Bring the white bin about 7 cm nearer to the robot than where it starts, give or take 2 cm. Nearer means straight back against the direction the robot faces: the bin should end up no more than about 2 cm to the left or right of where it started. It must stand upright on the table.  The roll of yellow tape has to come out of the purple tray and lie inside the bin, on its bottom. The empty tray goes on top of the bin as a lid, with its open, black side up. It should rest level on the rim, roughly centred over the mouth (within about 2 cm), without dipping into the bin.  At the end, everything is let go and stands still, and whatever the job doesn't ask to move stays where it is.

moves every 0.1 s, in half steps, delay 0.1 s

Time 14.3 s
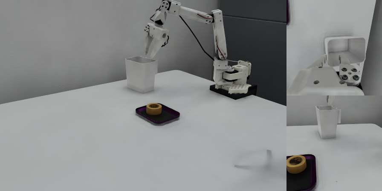C521 R504557486473596503564521426024

R501500497512452498500
R501502497525408497500
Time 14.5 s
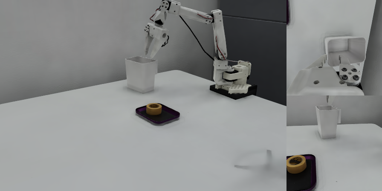C521 R504557485473596503569522431024

R502500499527398498500
R503500501528398496500
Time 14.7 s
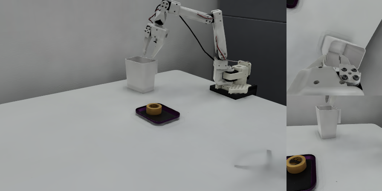C521 R504557485474596503590526464024

R499498503527398498500
R499498503527400498500
